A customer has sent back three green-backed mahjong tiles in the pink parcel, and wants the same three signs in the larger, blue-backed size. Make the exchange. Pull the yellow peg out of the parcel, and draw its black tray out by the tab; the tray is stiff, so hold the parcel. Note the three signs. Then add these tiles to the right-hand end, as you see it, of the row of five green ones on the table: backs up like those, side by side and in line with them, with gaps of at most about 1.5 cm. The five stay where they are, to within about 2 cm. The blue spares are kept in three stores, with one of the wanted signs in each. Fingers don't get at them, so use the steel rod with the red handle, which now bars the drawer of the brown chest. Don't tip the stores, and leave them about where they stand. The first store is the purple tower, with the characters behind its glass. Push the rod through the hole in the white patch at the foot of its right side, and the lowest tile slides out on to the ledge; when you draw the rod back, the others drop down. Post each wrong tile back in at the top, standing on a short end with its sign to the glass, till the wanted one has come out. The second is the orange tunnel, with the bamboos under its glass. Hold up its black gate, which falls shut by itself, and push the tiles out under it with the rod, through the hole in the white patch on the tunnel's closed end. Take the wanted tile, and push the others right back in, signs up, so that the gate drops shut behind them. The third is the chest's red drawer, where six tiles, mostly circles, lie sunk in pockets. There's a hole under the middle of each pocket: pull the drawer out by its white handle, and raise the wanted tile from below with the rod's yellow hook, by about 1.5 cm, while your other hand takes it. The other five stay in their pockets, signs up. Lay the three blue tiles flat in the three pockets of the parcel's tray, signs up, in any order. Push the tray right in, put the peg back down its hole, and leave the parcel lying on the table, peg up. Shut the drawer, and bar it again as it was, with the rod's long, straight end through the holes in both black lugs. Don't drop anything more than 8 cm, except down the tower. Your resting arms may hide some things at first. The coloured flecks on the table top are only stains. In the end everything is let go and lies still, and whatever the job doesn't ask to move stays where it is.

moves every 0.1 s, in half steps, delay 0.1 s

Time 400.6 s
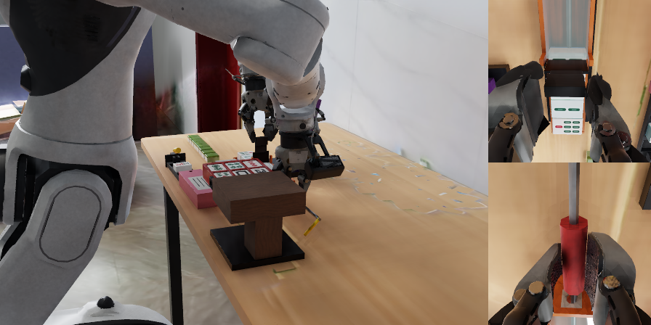C517 R526600496504600496406502466018e511508424 L511579543509597478406501467031e472448575

R523498444 L502506501
R529498434 L500506500
R529498432
R529498432
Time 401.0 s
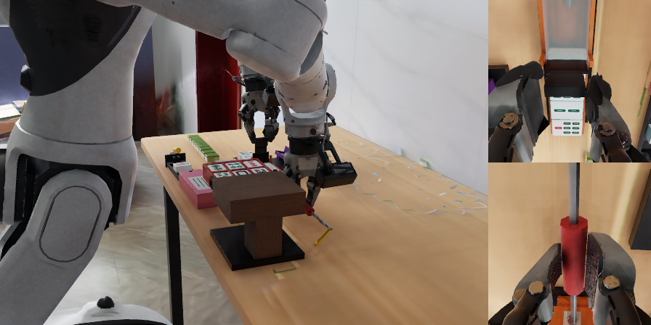C517 R530600485504600496406502466018e509506416 L511579543509597478406501467031e472448575

R529498432
R519496458
R517496464
R517496464
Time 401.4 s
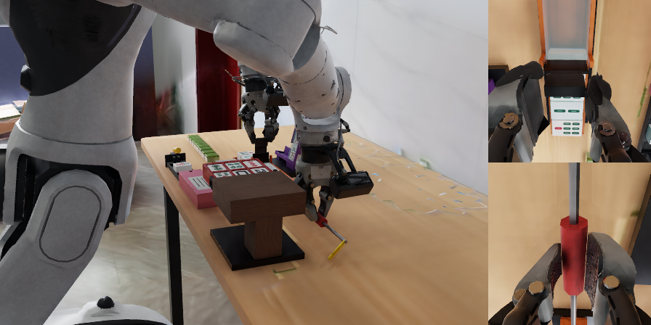C517 R534600473504600496406502466018e506503408 L511580543509597478406501467031e472448575

R520498454
R515498473
R513498479
R515498479
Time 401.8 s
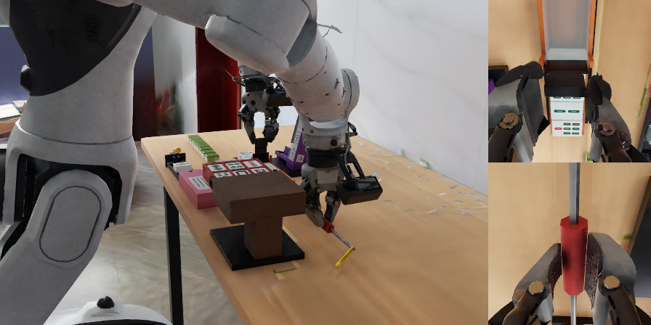C517 R536600467504600496406502466018e504501405 L511580543509597478406501467031e472449575

R514498475
R513496479
R512496483
R513498485
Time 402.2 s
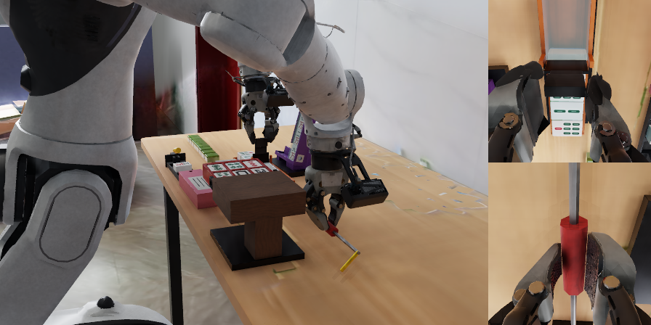C517 R538600463503600496406502466018e502501403 L511580542509597478406501467031e472449575

R511498485
R511498485
R510498488
R508498494
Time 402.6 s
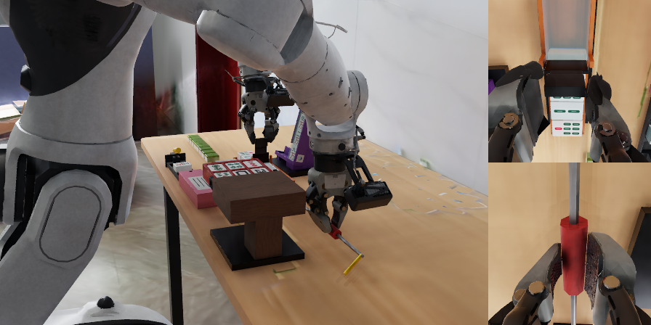C517 R538600461504600496406502466018e502500402 L511580542509597478406501467031e472449575

R507496496
R507496498
R507498498
R507498498
R507498498
R504498499
R504498499
R504498499
R504498499
R504498499
R504498499
R504498499
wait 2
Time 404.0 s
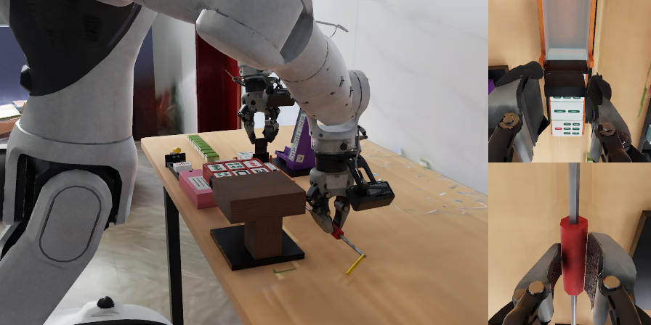C517 R539600460504600496406502466018e502500401 L511580542509597478406501467031e472449575

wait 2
L500500500500500500525
L500500500500500500525
L500500500500500500522
L500500500500500500505
hold
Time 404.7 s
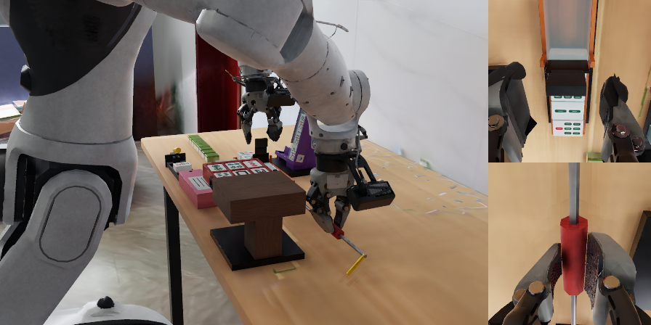C517 R539600460504600496406503466018e502500401 L511580543509597478406501467055e472448575

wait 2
L493500517
L488500534
L486506540504498501500
L488512532507498504500
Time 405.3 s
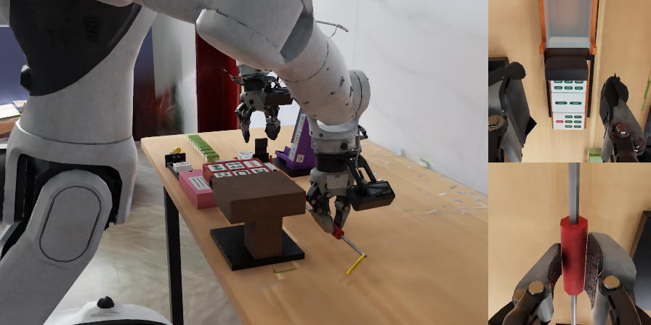C517 R539600460504600496406503466018e502500401 L510580547509597478406502467055e472448577

L490524520513500506500
L493530510515500507500
L495528503513500506500
L498522501511500504500
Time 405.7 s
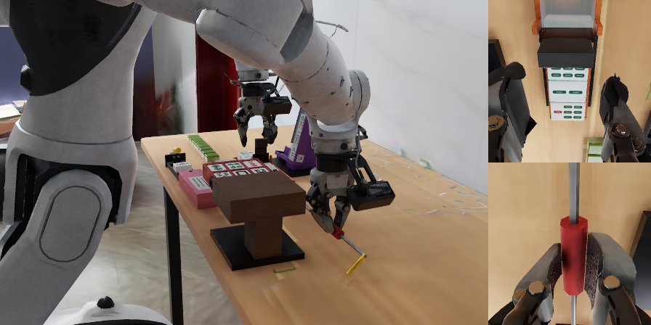C517 R539600460504600496406503466018e502500401 L508584551506599486406501467055e473450575

L498518499510500503500
L498516499508500502500
L498516499508500502500
L498516499507500504500e505520504
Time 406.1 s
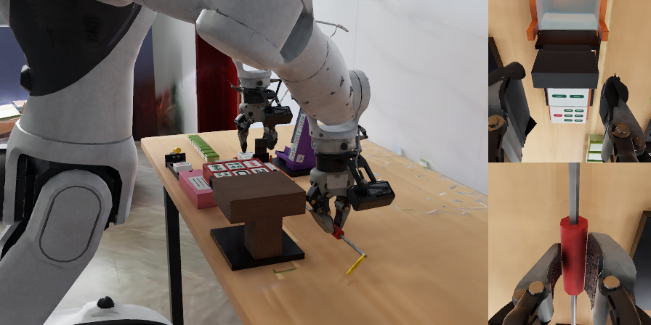C517 R539600460504600496406503466018e502500401 L508588551504600494406502467055e475453571

L498516499507500504500e506522508
L499508496
L499502496
L499500496
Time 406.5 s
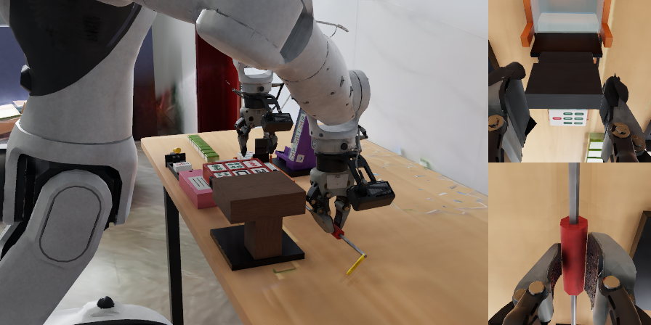C517 R539600460504600496406503466018e502500401 L508590552502600498406502467055e476456571

hold
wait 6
L499510502
L498516501
L499518504
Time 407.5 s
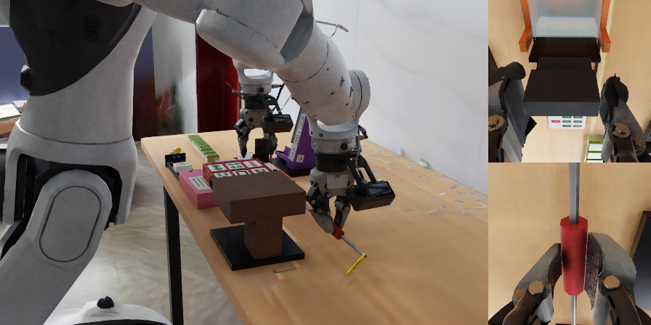C517 R539600460504600496406503466018e502500401 L508591551502600498406501467055e476457571

L501510504
L501510504e501514517
L501512502e500516519
L500516500
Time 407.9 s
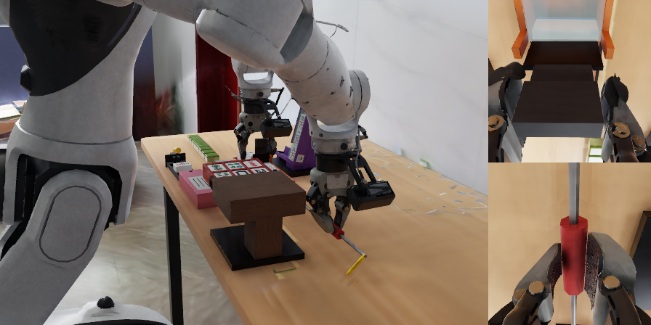C517 R539600460504600496406503466018e502500401 L508593552502600499405501467055e477459572

L499514502
L501508502
L501502502
L503500503
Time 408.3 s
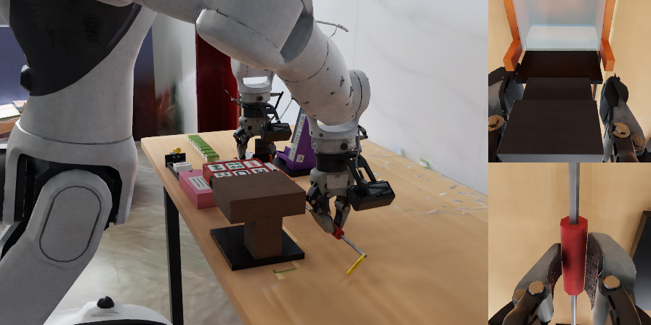C517 R539600460504600496406503466018e502500401 L507596552502600498406501467055e477462574

hold
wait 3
L499500502500502500460
L499500502500502500460
L499500502500500500460
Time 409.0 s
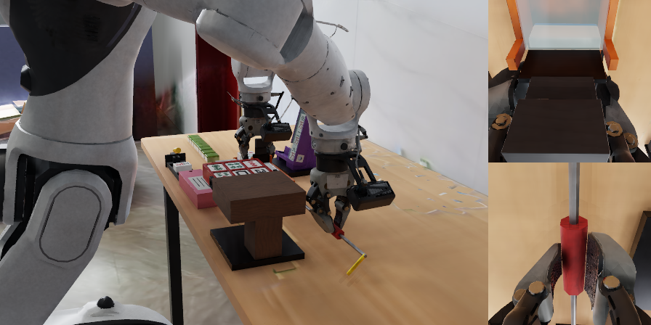C517 R539600460504600496406503466018e502500401 L508596552502600498405501467043e477462574

L499500502500500500460
L500500500500500500460
R504470501 L500486500
R508440502 L499472502
